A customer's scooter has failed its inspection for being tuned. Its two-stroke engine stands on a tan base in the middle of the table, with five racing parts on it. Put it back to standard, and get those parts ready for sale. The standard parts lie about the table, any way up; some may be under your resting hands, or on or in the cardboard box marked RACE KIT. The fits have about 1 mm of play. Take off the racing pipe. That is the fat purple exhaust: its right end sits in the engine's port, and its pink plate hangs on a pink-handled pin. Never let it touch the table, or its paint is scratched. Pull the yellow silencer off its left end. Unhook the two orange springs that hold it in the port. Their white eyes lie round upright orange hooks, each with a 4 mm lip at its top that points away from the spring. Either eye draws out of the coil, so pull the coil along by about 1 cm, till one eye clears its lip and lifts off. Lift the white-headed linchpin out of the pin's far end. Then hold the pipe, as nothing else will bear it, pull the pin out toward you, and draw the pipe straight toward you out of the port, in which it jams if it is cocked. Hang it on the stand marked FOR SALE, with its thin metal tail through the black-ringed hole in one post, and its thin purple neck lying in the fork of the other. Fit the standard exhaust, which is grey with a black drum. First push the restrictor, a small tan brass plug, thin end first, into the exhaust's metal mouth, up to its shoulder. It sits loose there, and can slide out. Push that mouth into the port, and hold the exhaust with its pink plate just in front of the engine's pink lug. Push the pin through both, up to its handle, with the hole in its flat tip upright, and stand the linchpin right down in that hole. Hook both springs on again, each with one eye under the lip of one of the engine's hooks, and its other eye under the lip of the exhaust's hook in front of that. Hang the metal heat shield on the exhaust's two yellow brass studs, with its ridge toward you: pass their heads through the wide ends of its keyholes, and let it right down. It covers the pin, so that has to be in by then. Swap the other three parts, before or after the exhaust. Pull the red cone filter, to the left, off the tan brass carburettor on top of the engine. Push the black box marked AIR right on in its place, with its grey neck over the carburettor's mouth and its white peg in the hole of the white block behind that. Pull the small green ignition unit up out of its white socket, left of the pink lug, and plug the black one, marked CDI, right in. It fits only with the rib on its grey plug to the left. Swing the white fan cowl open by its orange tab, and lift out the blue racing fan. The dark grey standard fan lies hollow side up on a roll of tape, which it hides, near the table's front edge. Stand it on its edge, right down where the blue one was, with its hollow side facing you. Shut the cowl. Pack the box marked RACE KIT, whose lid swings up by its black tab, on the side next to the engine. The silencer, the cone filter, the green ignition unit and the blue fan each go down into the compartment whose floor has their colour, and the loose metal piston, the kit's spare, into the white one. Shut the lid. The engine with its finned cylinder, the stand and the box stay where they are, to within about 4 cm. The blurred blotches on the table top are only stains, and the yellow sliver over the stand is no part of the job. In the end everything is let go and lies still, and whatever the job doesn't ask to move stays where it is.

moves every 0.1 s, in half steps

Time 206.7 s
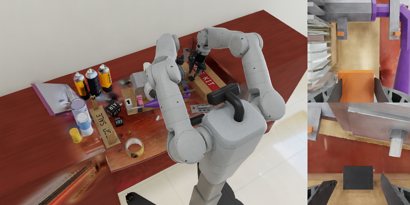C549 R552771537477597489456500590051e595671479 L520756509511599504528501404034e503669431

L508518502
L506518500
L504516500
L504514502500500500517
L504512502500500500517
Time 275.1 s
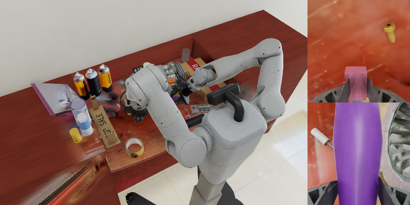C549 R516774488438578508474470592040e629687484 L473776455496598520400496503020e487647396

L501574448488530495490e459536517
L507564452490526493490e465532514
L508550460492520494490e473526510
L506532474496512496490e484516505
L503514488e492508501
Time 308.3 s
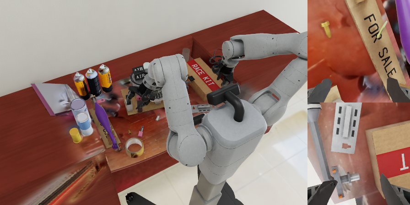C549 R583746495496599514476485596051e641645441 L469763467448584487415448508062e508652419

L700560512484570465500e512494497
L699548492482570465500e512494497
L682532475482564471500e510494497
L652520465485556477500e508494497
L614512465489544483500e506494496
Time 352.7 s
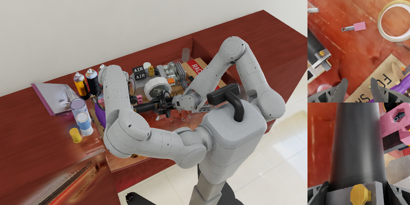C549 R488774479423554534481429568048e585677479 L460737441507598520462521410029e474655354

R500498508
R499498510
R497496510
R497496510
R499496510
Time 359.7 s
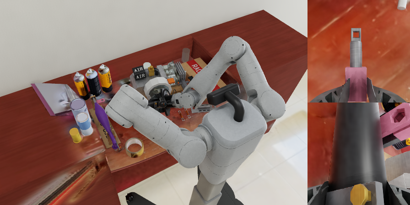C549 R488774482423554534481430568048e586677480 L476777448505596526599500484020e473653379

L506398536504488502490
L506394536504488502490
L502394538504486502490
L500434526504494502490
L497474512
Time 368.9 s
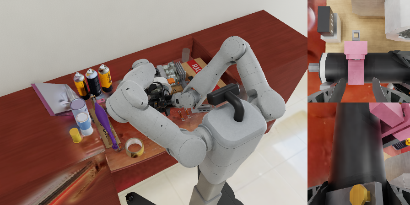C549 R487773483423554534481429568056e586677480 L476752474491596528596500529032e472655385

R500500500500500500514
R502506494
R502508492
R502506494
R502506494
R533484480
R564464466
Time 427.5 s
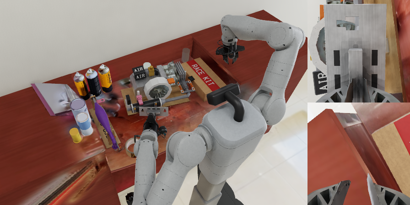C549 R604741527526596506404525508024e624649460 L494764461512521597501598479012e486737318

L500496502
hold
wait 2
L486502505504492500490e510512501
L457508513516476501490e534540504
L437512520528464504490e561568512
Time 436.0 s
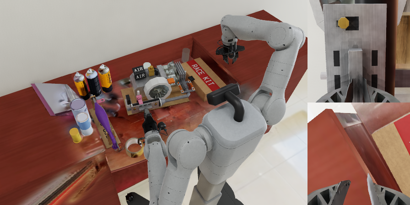C549 R604741527526596506404525508024e624649460 L482766471480497598500600503012e502757327

L500504502
L500506502
L500506500
L500506500
L500506500
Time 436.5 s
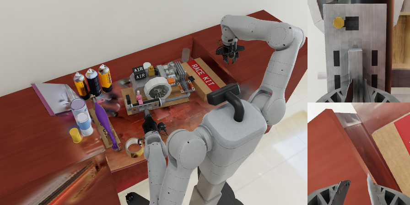C549 R604741527526596506404525508024e624649460 L482767471480497598500600503012e502757327

L500506500
L500508502
L500506502
L502506500
L500500500
hold
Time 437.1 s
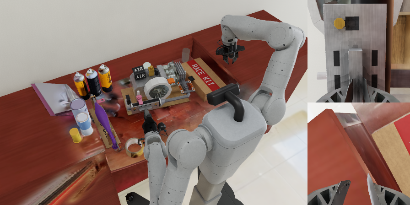C549 R604741527526596506404525508024e624649460 L482768471480497598500600503012e502758328

hold
hold
hold
L500502500500500500514
L500502500500500500510
L500500500500500500507
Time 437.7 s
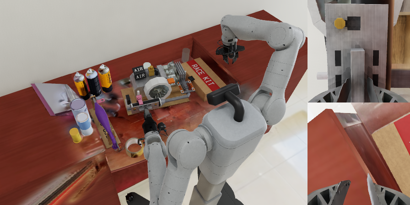C549 R604741527526596506404525508024e624649460 L482768471480497598500600503022e502757327

hold
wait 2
L503502488
L503502480
L505502476
L505502478
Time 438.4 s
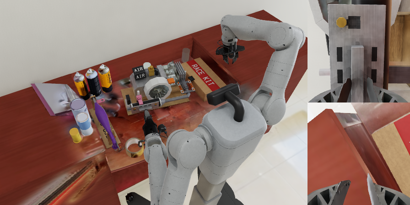C549 R604741527526596506404525508024e624649460 L483768468480497598500600503021e503755325

L505502480
L505502482
L505502484
L505500486
L503500486
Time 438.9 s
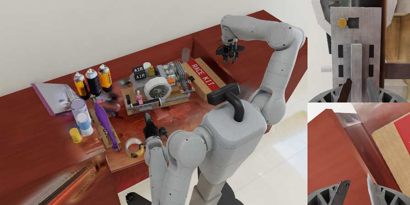C549 R604741527526596506404525508024e624649460 L484768464480497598500600503021e504753322

L503500488
L503502488
L502500494
L505484490
L505468482
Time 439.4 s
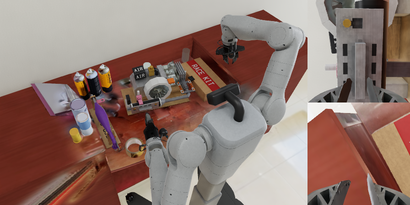C549 R604741527526596506404525508024e624649460 L484766461480497598500600503021e504750319

L503478486
L500496494
hold
hold
hold
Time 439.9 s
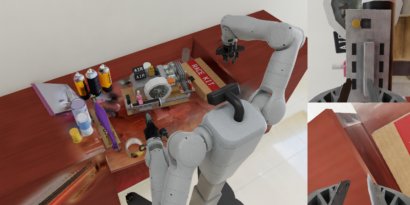C549 R604741527526596506404525508024e624649460 L485764460480497598500600503021e504749318

hold
hold
hold
hold
hold
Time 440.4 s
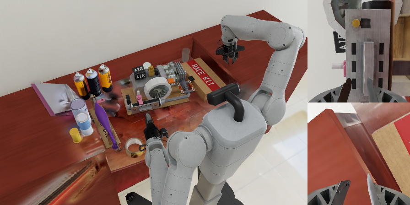C549 R604741527526596506404525508024e624649460 L485764460480497598500600503021e504748318

hold
hold
hold
hold
hold
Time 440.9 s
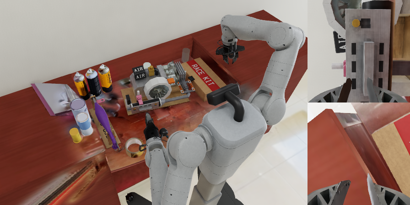C549 R604741527526596506404525508024e624649460 L484764460480497598500600503021e504748318

done
